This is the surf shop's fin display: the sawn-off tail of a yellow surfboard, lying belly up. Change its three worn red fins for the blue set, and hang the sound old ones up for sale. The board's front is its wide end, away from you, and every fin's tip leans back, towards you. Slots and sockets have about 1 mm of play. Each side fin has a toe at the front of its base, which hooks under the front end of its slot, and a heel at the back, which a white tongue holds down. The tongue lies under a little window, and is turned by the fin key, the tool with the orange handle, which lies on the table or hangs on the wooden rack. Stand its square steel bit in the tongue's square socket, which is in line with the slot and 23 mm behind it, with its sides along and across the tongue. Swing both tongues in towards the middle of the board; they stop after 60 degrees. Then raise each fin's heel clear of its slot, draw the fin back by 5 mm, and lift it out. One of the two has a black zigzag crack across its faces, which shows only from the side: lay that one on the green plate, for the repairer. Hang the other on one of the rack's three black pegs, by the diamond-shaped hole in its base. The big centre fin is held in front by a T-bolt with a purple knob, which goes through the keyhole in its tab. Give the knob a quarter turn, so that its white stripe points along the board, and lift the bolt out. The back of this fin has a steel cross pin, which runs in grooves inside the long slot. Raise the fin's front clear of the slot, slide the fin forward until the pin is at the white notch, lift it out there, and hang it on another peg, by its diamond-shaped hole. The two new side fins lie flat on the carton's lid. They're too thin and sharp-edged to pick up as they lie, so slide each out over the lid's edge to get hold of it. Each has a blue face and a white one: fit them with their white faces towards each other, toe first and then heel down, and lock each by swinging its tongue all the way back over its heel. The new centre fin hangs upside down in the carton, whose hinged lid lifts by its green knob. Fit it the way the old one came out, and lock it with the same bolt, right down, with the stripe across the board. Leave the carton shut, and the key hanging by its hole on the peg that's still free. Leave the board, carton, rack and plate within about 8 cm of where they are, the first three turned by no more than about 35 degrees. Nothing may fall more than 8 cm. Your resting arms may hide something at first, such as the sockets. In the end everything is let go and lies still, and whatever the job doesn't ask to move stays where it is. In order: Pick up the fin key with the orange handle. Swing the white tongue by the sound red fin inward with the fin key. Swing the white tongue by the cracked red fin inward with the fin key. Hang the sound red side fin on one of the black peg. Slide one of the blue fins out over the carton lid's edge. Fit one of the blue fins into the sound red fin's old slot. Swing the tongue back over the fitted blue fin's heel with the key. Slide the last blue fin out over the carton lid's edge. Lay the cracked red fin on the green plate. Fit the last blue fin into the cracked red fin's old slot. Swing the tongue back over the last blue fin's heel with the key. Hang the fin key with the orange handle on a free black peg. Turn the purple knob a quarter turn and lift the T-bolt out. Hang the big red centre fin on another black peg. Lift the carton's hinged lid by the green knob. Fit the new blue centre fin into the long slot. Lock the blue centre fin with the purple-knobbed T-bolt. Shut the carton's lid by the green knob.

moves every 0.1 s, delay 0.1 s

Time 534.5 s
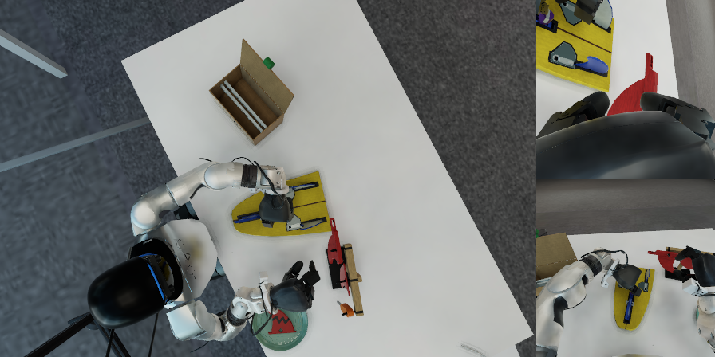C588 R527716201541558570567428520031e473734152 L507746237504600499468500405028e468700259

L500472518492482493505
L500474523491479492506
L502472521490479491506
L503471523490479490506
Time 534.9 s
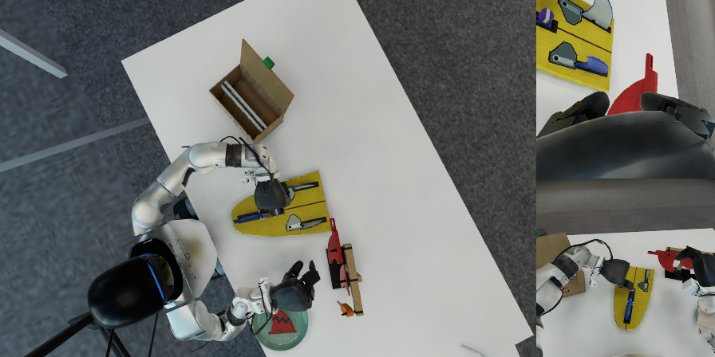C588 R527716201541558570567428520031e473734152 L505741245509600497486498401029e460700270

L503471524490478490506e470495521
L503471525491478490506e470494519
L503472525491477491506
L502474525491478491506
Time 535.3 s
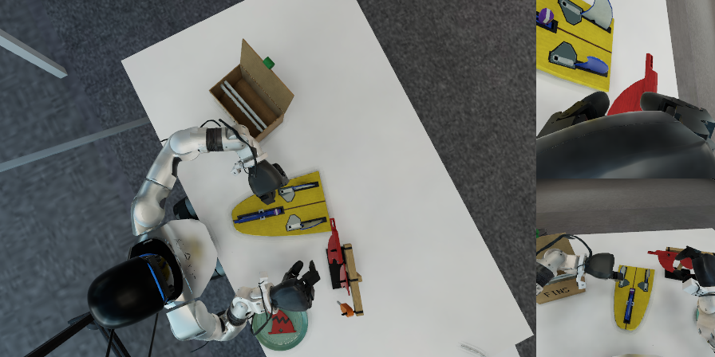C588 R527716201541558570567428520031e473734152 L503734256519598494514491401031e447699278

L504470527491477489506
L504470528491477489506
L504470529491477489506
L503470530491477489506
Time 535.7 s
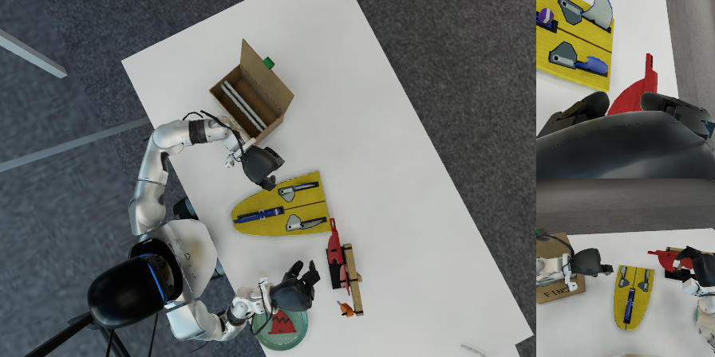C588 R527716201541558570567428520031e473734152 L502730264527596493535484408032e438699282

L503470531492476489506
L502470531492476489507
L502469532492476489506
L502469533492476489507
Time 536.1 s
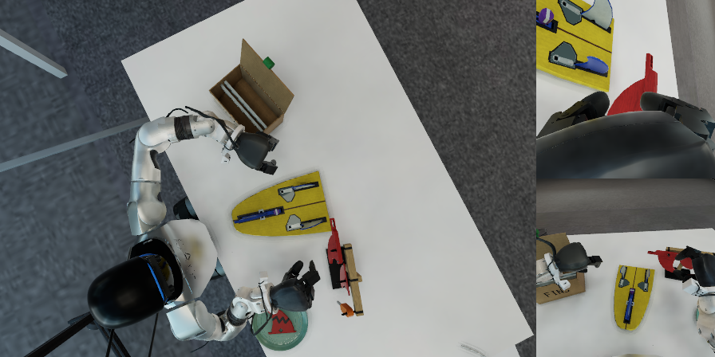C588 R527716201541558570567428520031e473734152 L501723275538593496559473424034e429698283

L502469534493476490506
L501470534493476490506
L500471535493476490506
L499471536493475489507
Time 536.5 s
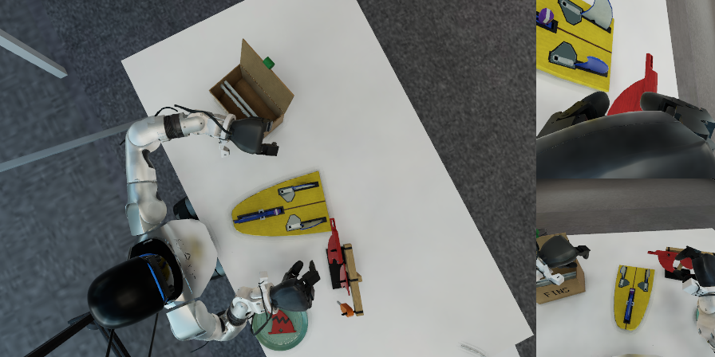C588 R527716201541558570567428520031e473734152 L500717286545589501574463443035e424696283

L499471536493475489506
L498471536494475490506
L497471537494475490506
L496471538494475491506
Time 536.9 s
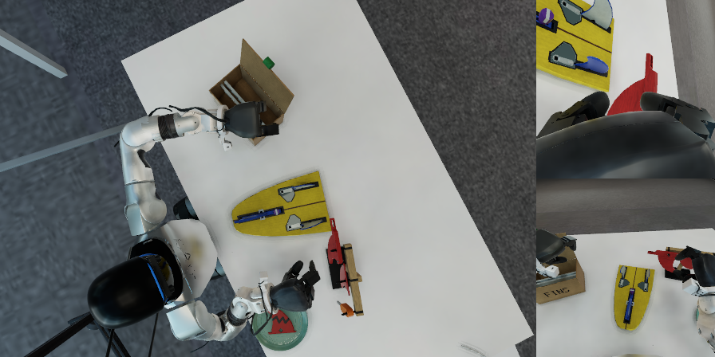C588 R527716201541558570567428520031e473734152 L500711296552585508582453467037e421695283

L496472538494475491505
L495473537494475491505
L495472537494475490505
L495472537494475490505
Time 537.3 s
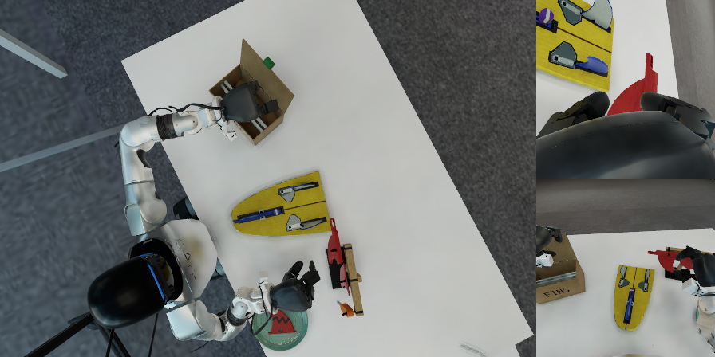C588 R527716201541558570567428520031e473734152 L499706307554582517584446493037e421694283

L495472537494475490505
L495479528496482493505
L494481525496484494505
L494482524497485494505
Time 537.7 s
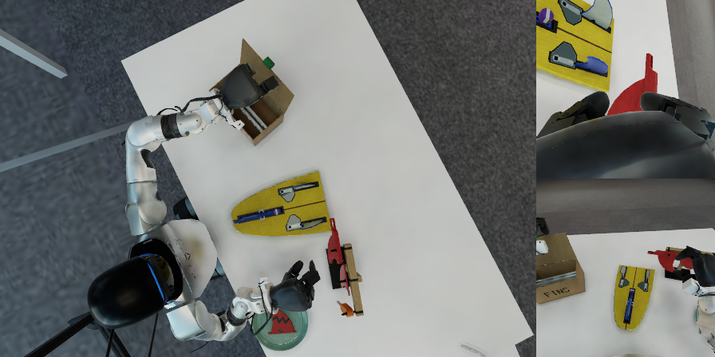C588 R527716201541558570567428520031e473734152 L498700315555580524579441514037e424695283

L495481524497484493505
L494486519499489495500
L494487517499490496500
L495487515499491497500
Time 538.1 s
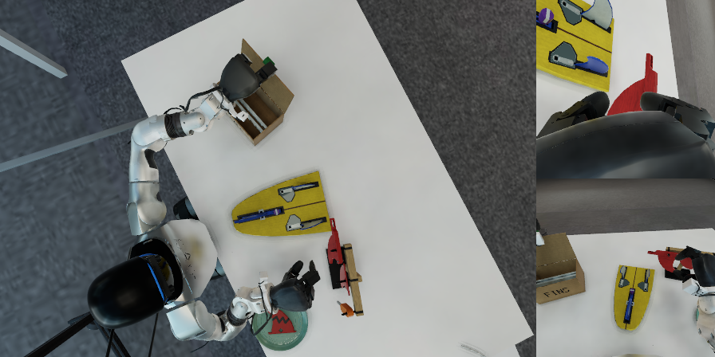C588 R527716201541558570567428520031e473734152 L498697321555578529573438528038e428695283

L495487515499491496500
L495489514499491497500
L495489513499492497500
L496488512499492497500
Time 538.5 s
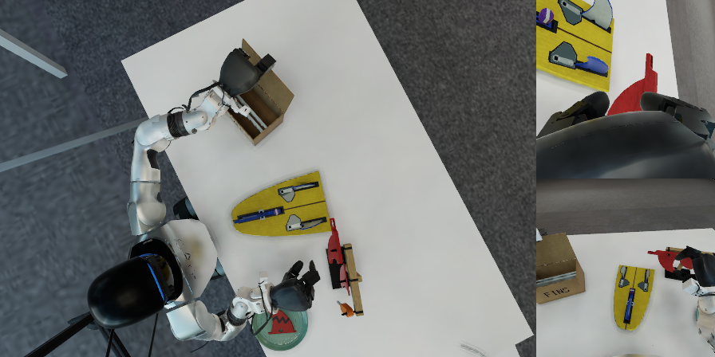C588 R527716201541558570567428520031e473734152 L497695325554578532570437535038e430695283

L495489512499492497500
L496490510499494497500
L495492508500496497500
L496493505500498498500
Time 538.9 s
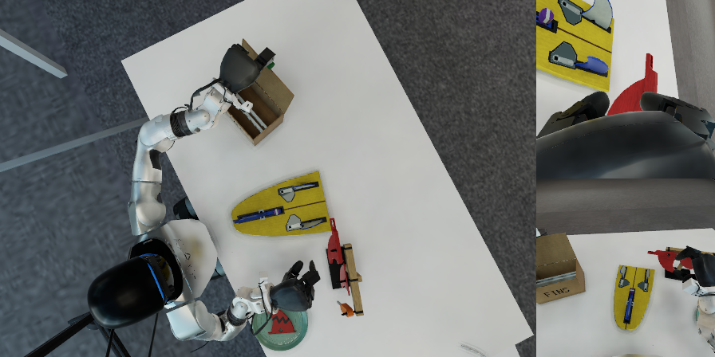C588 R527716201541558570567428520031e473734152 L497694327553577534566437540038e432695283

L497492504
L497492504
L497492504501498498500
L497492503501498498500
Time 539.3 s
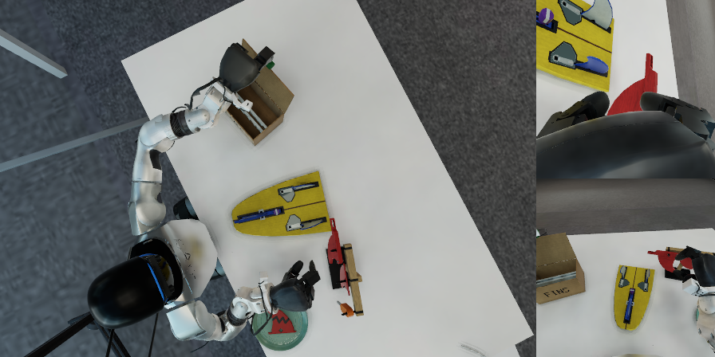C588 R527716201541558570567428520031e473734152 L497694328553578535566437541038e432695283

L497492503501498498500
L498492503
L497492503
L497492503
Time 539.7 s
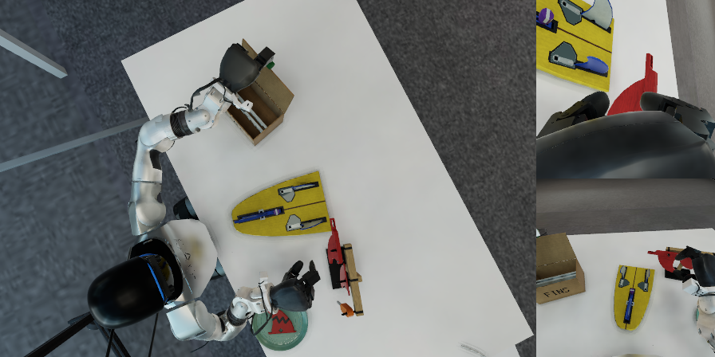C588 R527716201541558570567428520031e473734152 L497694327553577535566437540038e432695283

L497492503
L497492504
L497492504
L497493503
L497494502
L498494502
L497494503
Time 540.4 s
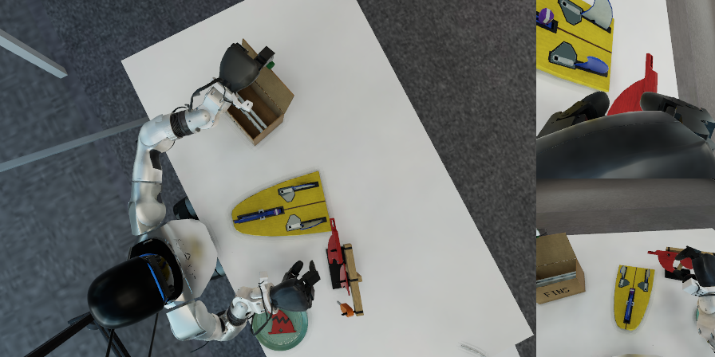C588 R527716201541558570567428520031e473734152 L497694327553577535566437540038e432695283

L497494504
L497494503
L497494503
L498494503
L497494503
